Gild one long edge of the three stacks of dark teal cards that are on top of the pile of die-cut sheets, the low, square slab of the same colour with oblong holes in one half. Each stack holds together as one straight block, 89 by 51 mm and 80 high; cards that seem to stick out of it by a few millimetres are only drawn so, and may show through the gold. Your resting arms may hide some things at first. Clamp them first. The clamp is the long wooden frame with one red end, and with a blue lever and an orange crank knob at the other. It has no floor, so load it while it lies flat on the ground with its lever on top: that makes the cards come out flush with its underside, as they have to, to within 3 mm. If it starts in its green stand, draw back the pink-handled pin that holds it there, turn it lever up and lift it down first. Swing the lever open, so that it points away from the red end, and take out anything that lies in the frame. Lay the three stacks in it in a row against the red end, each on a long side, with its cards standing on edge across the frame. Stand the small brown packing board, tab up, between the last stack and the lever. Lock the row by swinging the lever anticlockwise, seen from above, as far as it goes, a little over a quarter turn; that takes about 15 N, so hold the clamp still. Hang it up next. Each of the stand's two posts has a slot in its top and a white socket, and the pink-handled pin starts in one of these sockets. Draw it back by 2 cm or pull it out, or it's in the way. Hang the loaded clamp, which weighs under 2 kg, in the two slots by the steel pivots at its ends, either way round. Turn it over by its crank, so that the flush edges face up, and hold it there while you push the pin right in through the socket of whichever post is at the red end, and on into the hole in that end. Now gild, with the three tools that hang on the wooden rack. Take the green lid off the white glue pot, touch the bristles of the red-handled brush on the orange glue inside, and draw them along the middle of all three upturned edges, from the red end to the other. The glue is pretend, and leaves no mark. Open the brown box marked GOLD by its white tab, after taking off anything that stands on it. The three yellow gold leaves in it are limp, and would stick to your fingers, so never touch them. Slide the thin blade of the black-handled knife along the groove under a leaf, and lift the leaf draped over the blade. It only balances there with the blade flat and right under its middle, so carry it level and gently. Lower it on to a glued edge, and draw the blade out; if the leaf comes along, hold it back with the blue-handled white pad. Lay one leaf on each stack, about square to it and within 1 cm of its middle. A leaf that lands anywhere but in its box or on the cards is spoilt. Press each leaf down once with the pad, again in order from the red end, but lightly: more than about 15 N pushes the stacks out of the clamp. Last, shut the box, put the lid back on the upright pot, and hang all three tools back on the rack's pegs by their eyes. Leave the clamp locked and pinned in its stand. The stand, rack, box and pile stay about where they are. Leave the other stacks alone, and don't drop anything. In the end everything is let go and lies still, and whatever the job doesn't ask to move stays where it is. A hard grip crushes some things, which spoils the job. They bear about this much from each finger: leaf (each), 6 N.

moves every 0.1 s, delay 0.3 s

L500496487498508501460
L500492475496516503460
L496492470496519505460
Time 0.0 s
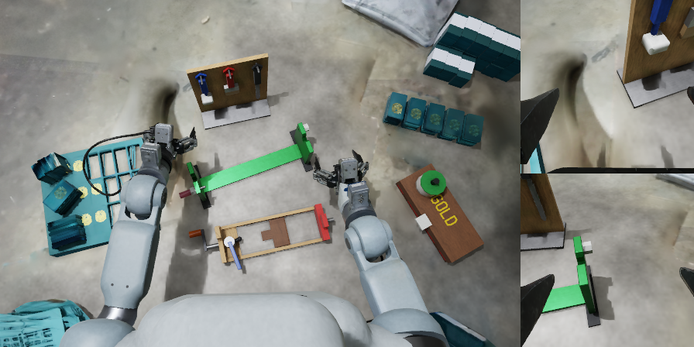C576 R552772334486558580598497520102e590718187 L443777356510559580599500488102e421730206

L499494470496519504477
L499499469495519504489e445465495
Re508497504 L498501469495518504500e447462499
Re510497504 L499505468495519504500
L501507467495519504500
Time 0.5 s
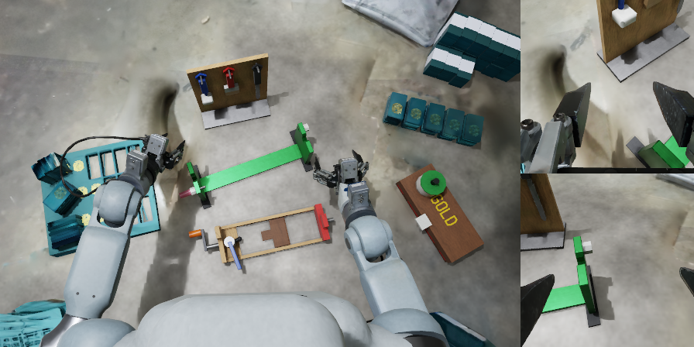C576 R552772334486558580598497520102e590718187 L443775343528566570592502461052e402720203

L499510468495519504500
L498512468495519504500
L497515468495519504500
L497516469495519504500e478474513
R500490500500500500460e511495504 L497518472495517504500e484480513
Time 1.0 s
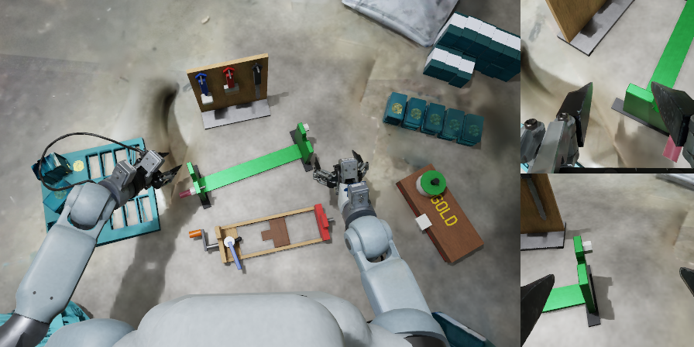C576 R552772334486558580598496520102e592717187 L443777327545573551573504431050e381704205

R500482500500500500460e513494504 L497517477496514503500
R499479501501499500462 L499515481497511502500
R499487500500500500480 L498509490498505502500
R501491499500500500492 L499507493499504501500
R500491499e510495503 L499508492499505501500
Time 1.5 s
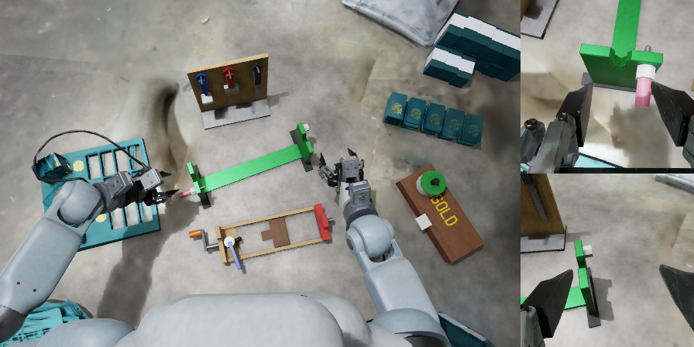C576 R552768334485558580598497520069e595716188 L442785312553579531549501413050e373694210

R501491499e513494505 L498509492498505501500
R500492499 L498507494499504501500
R499493500 L498506495499503501500
R500494500 L499506493499503501500
R501493500e512494506 L499506495499504501500
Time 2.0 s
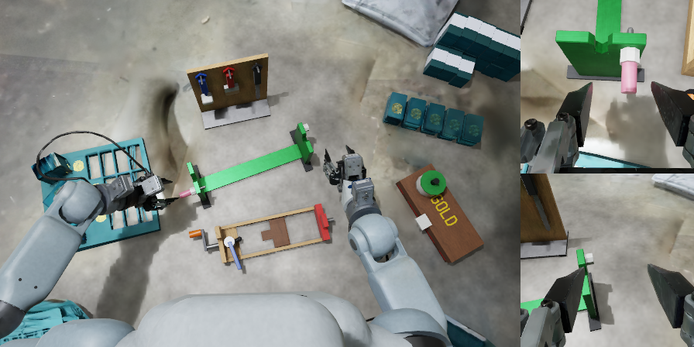C576 R552763334485558580598497520055e599714189 L442789308554580525541500409050e373694212

R501493500e515493508 L499506494499504501500
R499495500 L499503498
R498498500 L500502498
hold
hold
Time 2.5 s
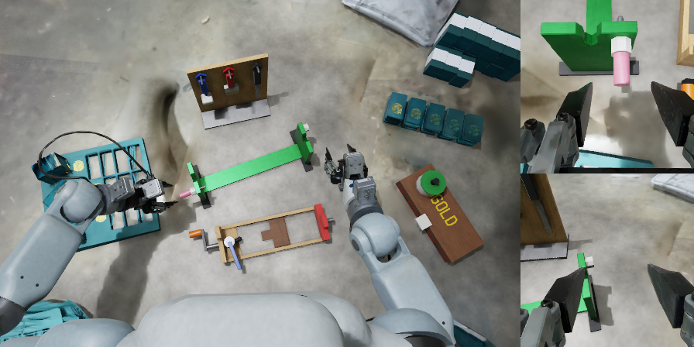C576 R552760334485558580598497520055e602712191 L441792305554582520536500407050e373694213

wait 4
R499500501500501501500e499501501
R497500503500503504500e498503503
R493500506501505508500e496506505
R490502509501508511500e494508507
R489505510500512515500e492511510
R488509510499515518500e490512512
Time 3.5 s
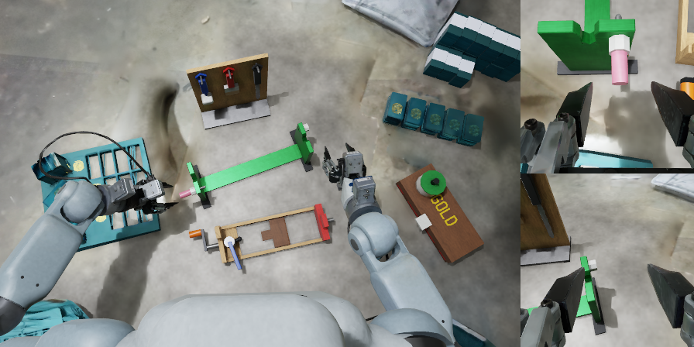C576 R551759335485557581598501518055e602713192 L441792305554582520535500406050e373694213

R489516508497517519500e489513514
R488524505494519520500e488514517
R488532499491521521500e487514519
R485541492487522521500e487514520
R481550482482522520500e486514521
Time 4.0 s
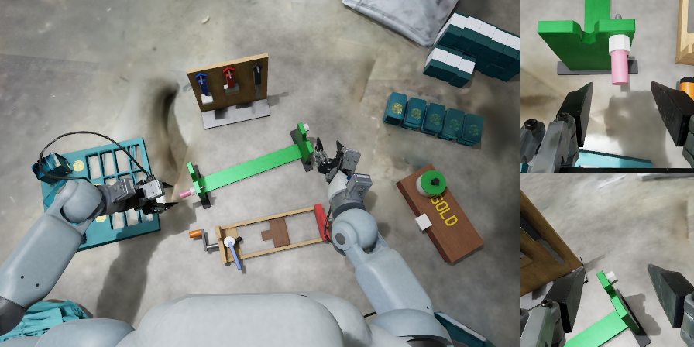C576 R547764340490554584595531491055e598718198 L441792305554582520535500406050e373694213

R476554472479522519500e485513522
R471555461477521517500e486512522
R465555451474519515500e486510522
R461550443472517513500e486509523
R460541438472514511500e487508522
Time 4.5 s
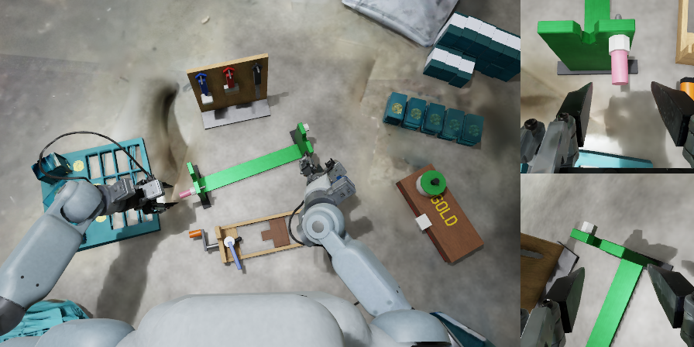C576 R538788330499574567563552443055e591725208 L441792305554582520535500406050e373694213

R461533436473512509500e488506520
R464524438475510507500e489505518
R468515444477508505500e490504516
R474509453481506504500e492503514
R481504466486504503500e494502510
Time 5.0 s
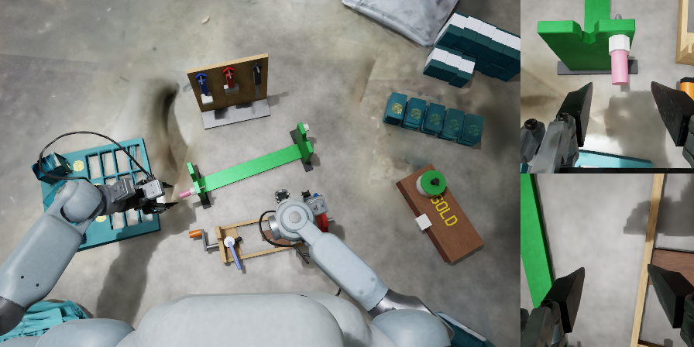C576 R518810299492597524532525409055e585729219 L441792305554582520535500406050e373694213

R490502480492502501500e496501506
R496501493e498501503
R499501498
hold
hold
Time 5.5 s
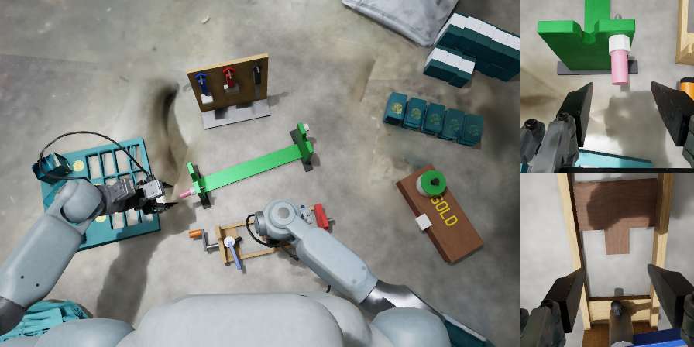C576 R507813281487599500523503403055e582730224 L441792305554582520535500406050e373694213

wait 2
R499508499 L505507502
R498515499 L509514503
R499517498 L510515503
R501511497 L505508503
R501508497 L503506503
R500508499e493502493 L504507503
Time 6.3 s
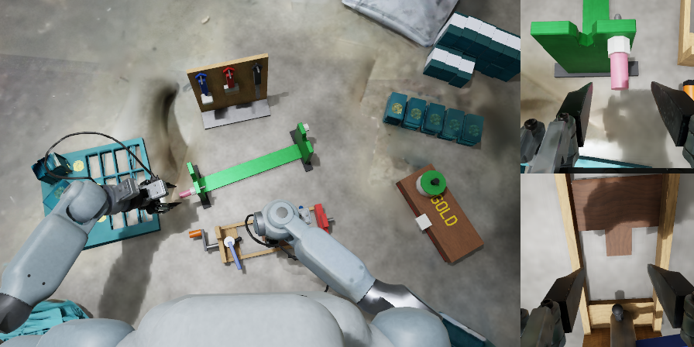C576 R506817281487599500523503403055e581731224 L443795306554582520535499406050e374697214

R500509498e492503493 L505508502
R500508498 L504506502
R501508498 L504506502
R500508499 L504506503
R500508498 L504506503
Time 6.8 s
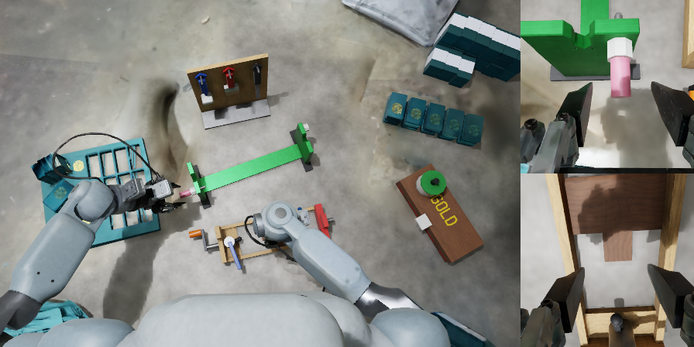C576 R506821280487599500523503403055e579732222 L445799306554582520535499406050e377700215

R500504499 L502504502500499499460
R501502499 L501501501500499499460
L500500500500499500461
L500500500500500500480
L500500501500500500484
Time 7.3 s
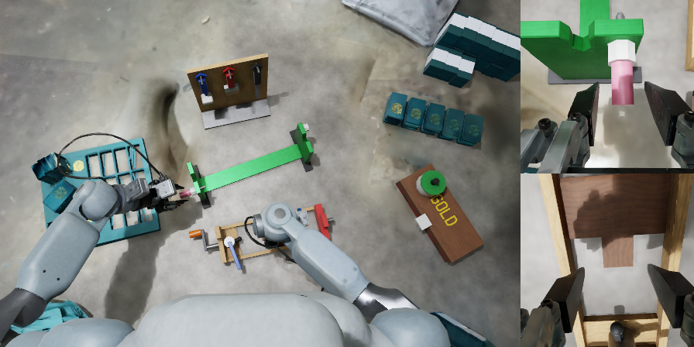C576 R506823280487599499523502403055e578732222 L447801307555581520535499406029e378702216

L500500501500500500484
L500500500500500500484
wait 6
L494500498
L488500495
L484500494
L484500494
L484500494
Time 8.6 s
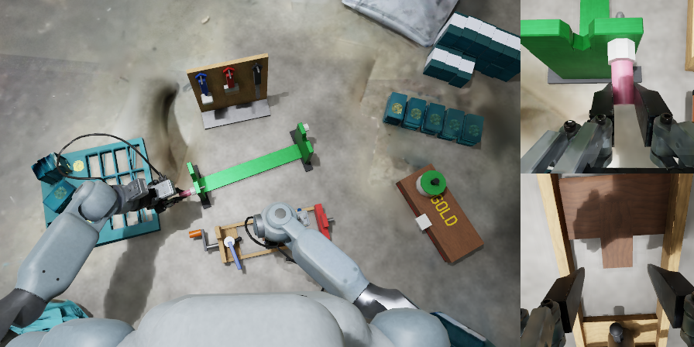C576 R506824280487599499523502403055e578732221 L446801307555581520535499406017e378702216

L484500493
R500505499 L485500494
R500510499 L487500495
R500511498 L490500496
R500506499 L494500497
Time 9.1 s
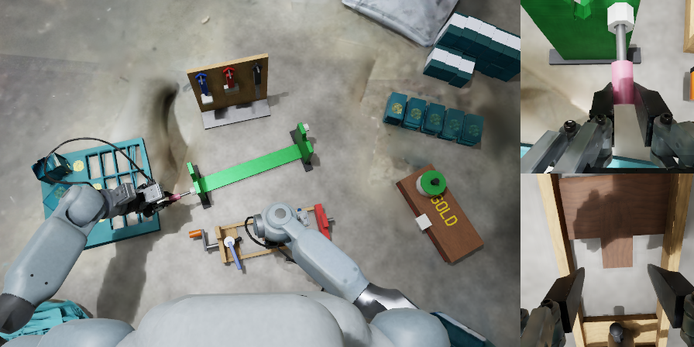C576 R506824280487599500523503403055e578732221 L438801304555581520535499406017e375698214

R500505499 L495500497
R499506499 L494500497
R499507499 L492500497
R499507499 L492500497
R500506499 L494500498
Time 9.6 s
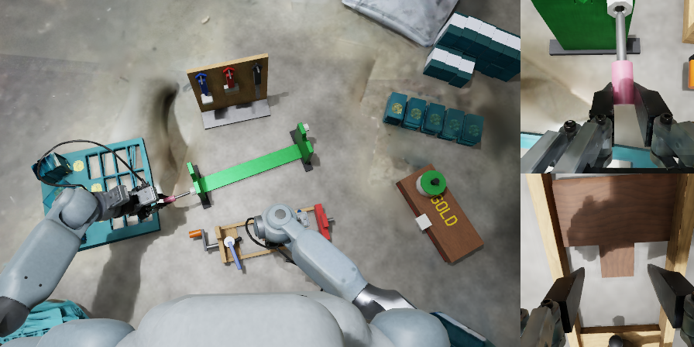C576 R506828280487599500523503403055e577732221 L435802303555581520535499407017e374696213

R500503499499499500460 L496500499
R499501500499499500460 L498499499
R499499502500500500460
R498499502500500500471
R499499501500500500471
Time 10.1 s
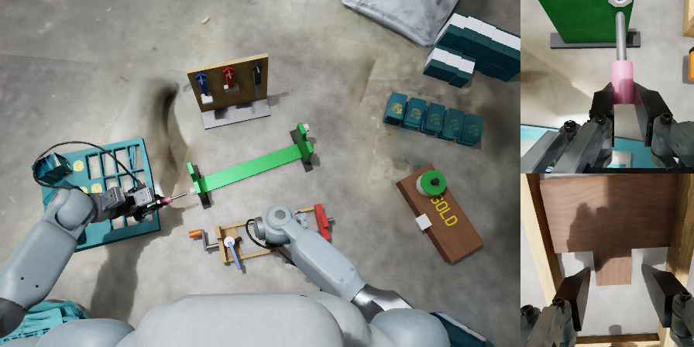C576 R507831279487599499524502403037e576732221 L432802302555581520536499407017e373695212

R499499501501500500471
hold
hold
hold
hold
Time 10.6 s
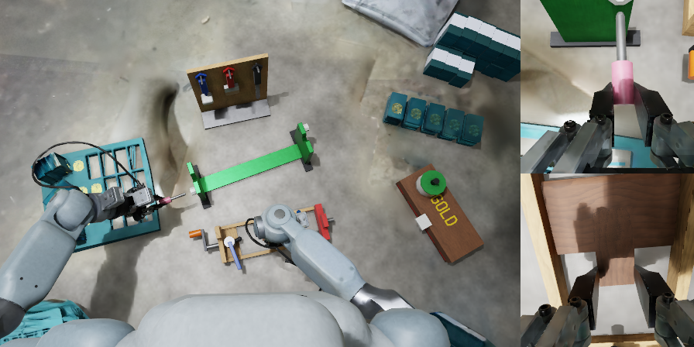C576 R506831280487599499524502403030e576732221 L432802302554581520536499407017e373694212

R500494500
R500489500
R499486501
R499486501
R499476503500497500490
R498467504500493500490
R497468508501493501490
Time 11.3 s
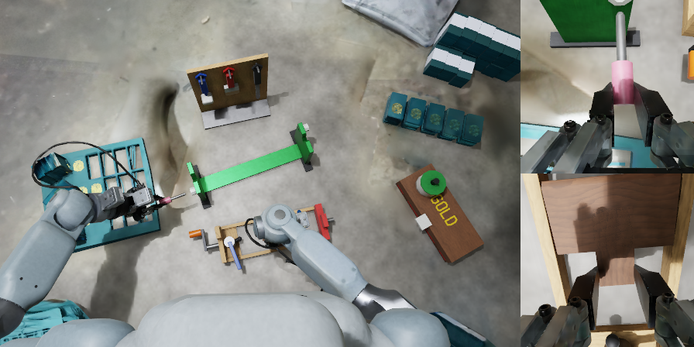C576 R506827279487599499524502403030e577732222 L432801302555581520536499407017e373694212

R496482509501488501490
R497494510500483501490
R498498511500481501490
R500500512500481500490e509493536
R499500511499481500490e509491539
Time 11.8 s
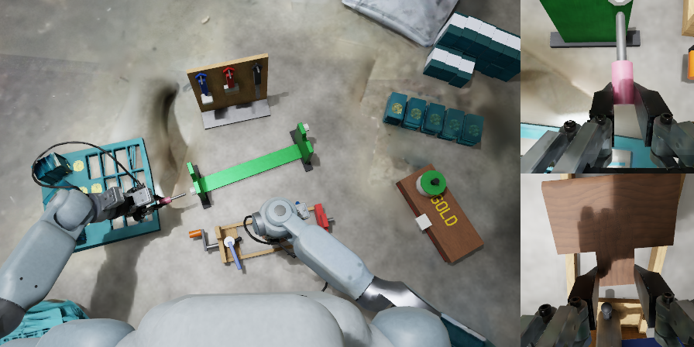C576 R506815281487599496539501408030e581731227 L432801302555581520536499407017e373694212

R500499514500480499490
R499499513500480500490
R498500511500481500490
R498500511500481500490e503488534 L501490501500492500490
R497499510500481500490e503486537 L501481502500484500490
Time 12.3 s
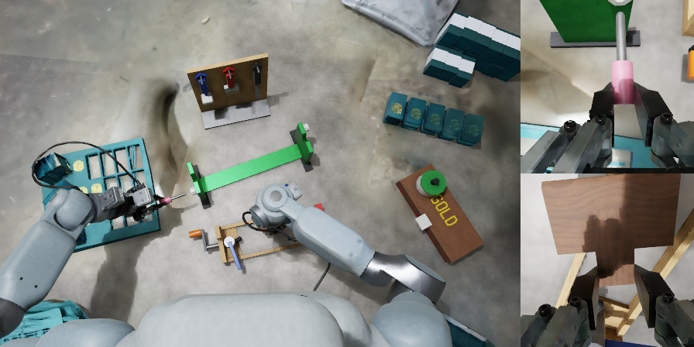C576 R505815285488599490568501427030e584728242 L432801302555581520536499407017e373694211

R501499514501480500490 L503477500500482500490
R499499512500480500490 L505477499500482500490
R501499512500481500490 L508478499500482500490
R502498513500481500490e502483531 L511480500500482500490
R509498514501481500490e508479532 L516482501501482499490
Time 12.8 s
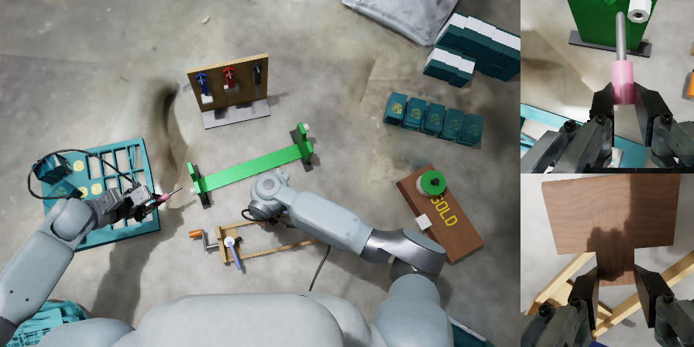C576 R503815290492599486590501456030e585723256 L432794303549581532556499417017e372690205

R516498518503481500490 L519483502501482499490
R522498517503481500490 L524486502500482499490
R525496517503481500490 L528488504500482499490e524525485
R529494517504483501490e524471520 L534491504500482499490e528530490
R531494517504484501490e527466521 L538495504500484500490
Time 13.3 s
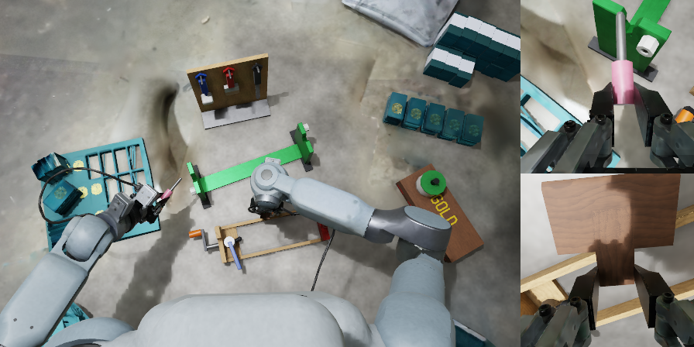C576 R507814296496599485599502490030e587715267 L438786305535582546581499441017e377693193

R536494517505485500490 L542498504501486499490
R533495515505487501490 L540500504501488499490
R532495512504489501490e524471507 L540504502500489499490e522528515
R532494513503490501490e523468510 L538506504500489499490e529530514
R535494515504490500490 L538509504500491499490
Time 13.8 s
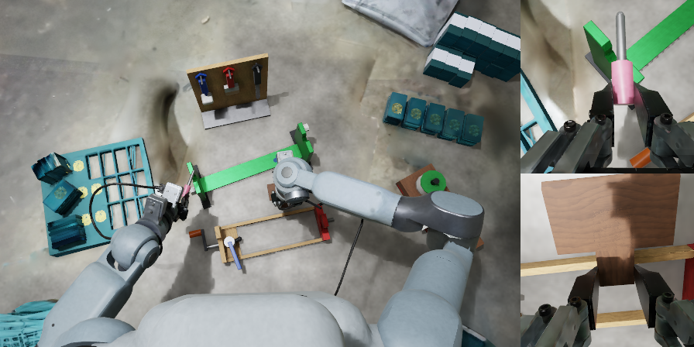C576 R523812303498600491598504519030e599703273 L453783307518581555595500469017e389706191

R535495513504491500490 L537513503499492499490
R533497509503491501490e520472501 L533516503499492500490
R533497509503491501490e518469504 L532518503500493500490e523518519
R537498509502492499490 L531521502500495500490e513514524
R537499506501493499490 L530523502499497501490
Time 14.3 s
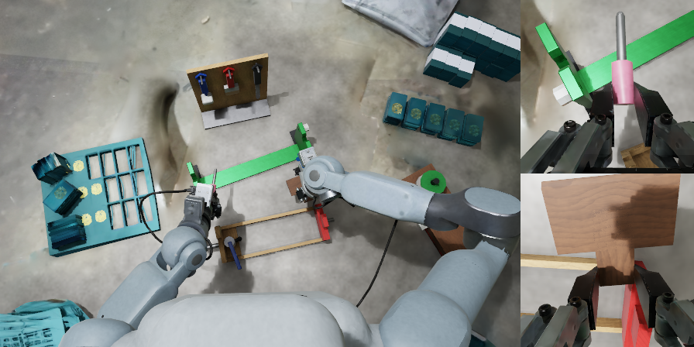C576 R539810309497600497593504537030e611691272 L470787309508581558599499488017e406721195

R536501505501494500490 L529525502499497500490
R537503503501495499490e511476501 L526526502e515510519
R537505499499497498490e507478504 L523528501500499501490e508508523
R537506498498498498490 L523528502
R537510495497500497490 L523529501
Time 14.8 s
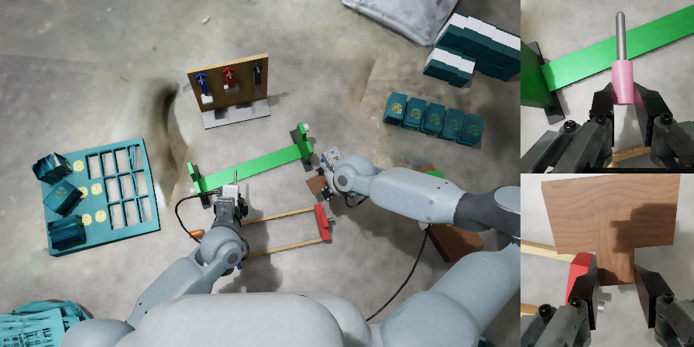C576 R556810311497600500587503549030e619679271 L485798310504581558600498497017e418728202

R535512490496502496490 L522529501
R532513487496503496490e498490508 L522529501e514506520
R532514485495503496490e495489512 L522529501e513506522
R521508494497501497490 L512518501
R516510498498501498490 L511517500
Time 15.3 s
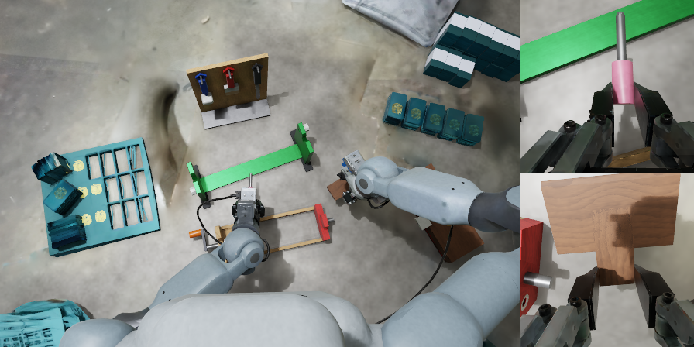C576 R573815307500600494587503550030e622674270 L497811311503581559600498498017e425732209

R512514496 L512518502
R516516494498501498490e489497515 L513519500
R510510495e487493518 L506512500e502501514
R506507503 L503510500e498500514
R503509503 L501510502
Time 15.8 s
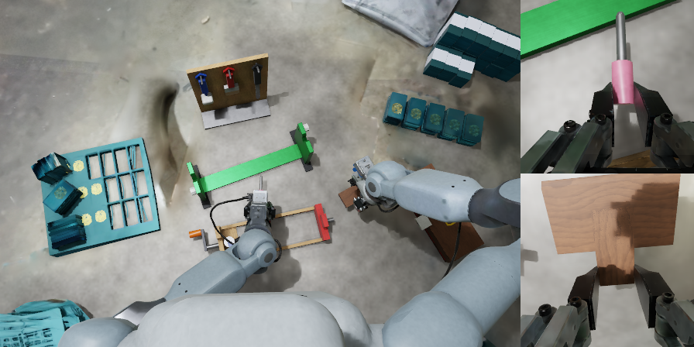C576 R582822302503599489588503547030e620672274 L504821312503581558600498498017e430734215

R502511501 L501511500
R502510499e487499514 L502509499
R502508500e486496516 L502507501
R503506502 L502508500e498500512
R504506503 L502507500e498500514
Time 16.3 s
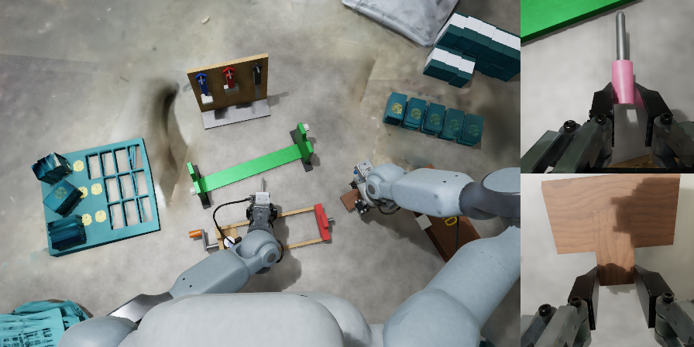C576 R584827301504599488588502547030e616672279 L505826311502581558600499498017e431734219

R501507502 L500507502
R501505500e492500508 L500505501
R500502500e493498507 L501502500
R502499502 L502500500
R501499503 L502500500
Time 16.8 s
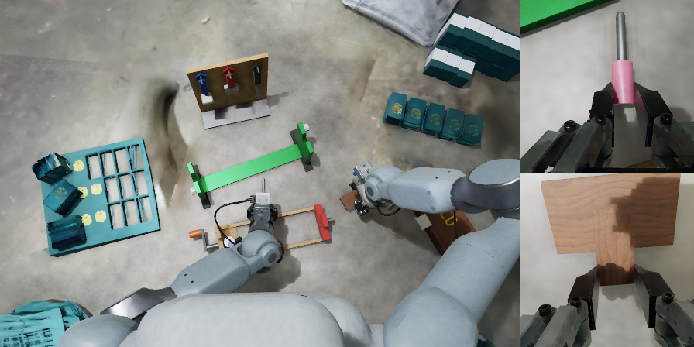C576 R584830301504599488588502547030e612673283 L505830312502581558600499498017e431734223

R500499503
R500500503
R500500502
hold
hold
hold
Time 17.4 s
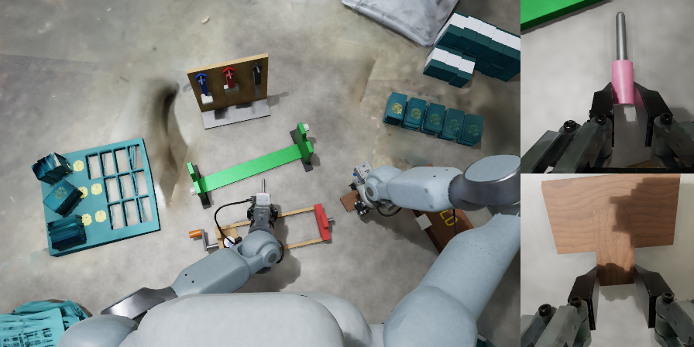C576 R585830301505599488588502547030e610672285 L505830311502581558600499497017e431734223

R499500500500501500526 L500499500500500500524
R499500500500501500526 L500499500500500500524
R500500501500500500523 L500500500500500500520
R500500500500500500508 L500500500500500500506
hold
hold
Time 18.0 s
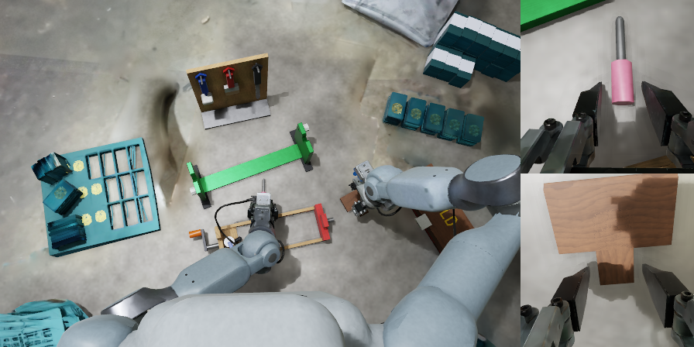C576 R584830301504599488588502547050e610672285 L505830312503581558600499497036e431734223

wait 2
R499479500 L501479495497500500500
R497457500 L502457490495500500500
R489455499503502502486 L507462496493500498500
R482463495504503503486 L509481499489500498500
R482469490503502503489e509474495 L505491503489499499500
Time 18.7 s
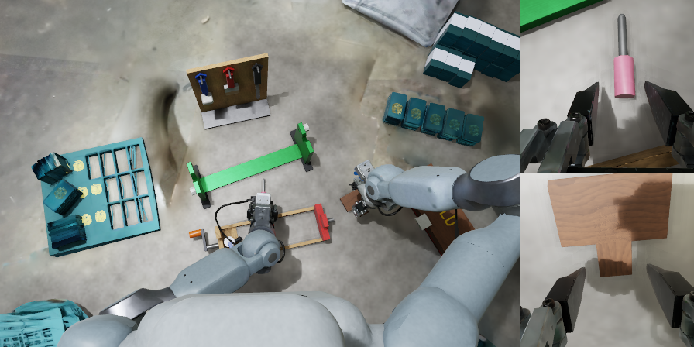C576 R585825301505599488589501546054e612669284 L505826309501583555600500497039e431734223

R479473492505503503500e506478497 L508492506487499499500e506500530
R479477489507504502500 L508495503483500500500e508498539
R474482484507504503500 L507492509484502500500
R471484483507505504500 L507494505483501500500
R470487484507505504500 L502496500483499500500
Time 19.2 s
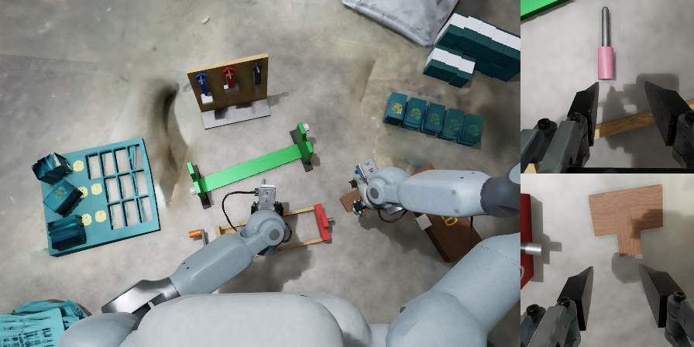C576 R577808299502600497591500541040e620657279 L509818307503594534600498498039e433734228

R470490481507505504500 L501497496482499500500e503491541
R469494480507505505500 L493498490482500501500e489486547
R469498480507505505500 L485497490484502503500
R471505481507505504500 L481499481486502503460
R471510480506505503500 L480500476487501502460e479488520
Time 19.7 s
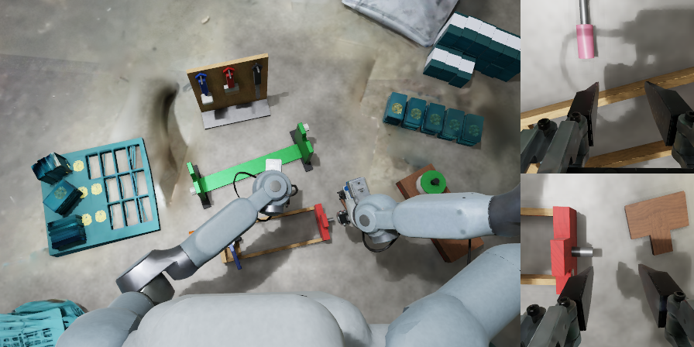C576 R564801294497599512595499532040e623658274 L513816304504600501600496497039e439732244

R483508485503503502500 L479500473490500502472e471488516
R494504491 L477499476495500502492
R500501499 L483496471498499501500
L486495467499497501500e470493496
L489493467501496501500e469492494
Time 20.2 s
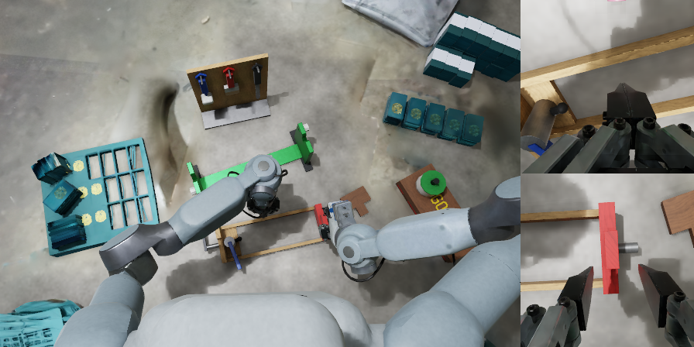C576 R552803287493597523597501524040e620667276 L504815293501597478600499497000e430726256

L489492470503495501500
L492491468504494500500
L493491465505494500500e470492485
L495490467506494499500e471489491
L495490474507495500500
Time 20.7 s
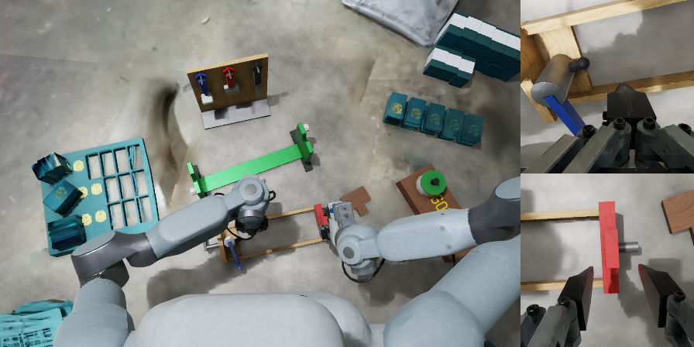C576 R552803287493597523597501524040e620667276 L496812279500598480600501505000e416723252

L497492478505496500500
L500495484e490494502
L498496488502498500500e490491507
L497496492504497500500
L498497488503497500500
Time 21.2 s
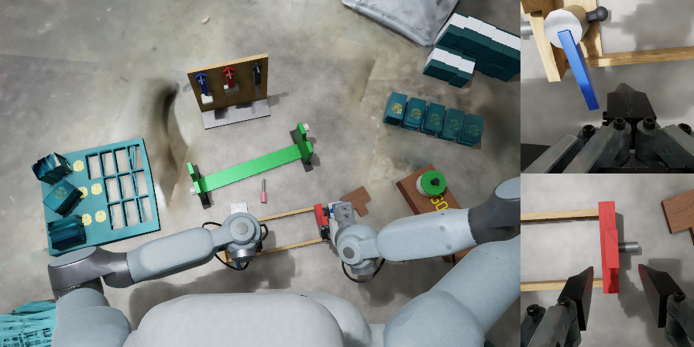C576 R552803287493597523597501524040e620667276 L493809266501599489599500516000e405721246

L499497489e494495504
L499497490502498500500e494493509
L498497494503498500500
L498497492502499500500
L499498493502499500500
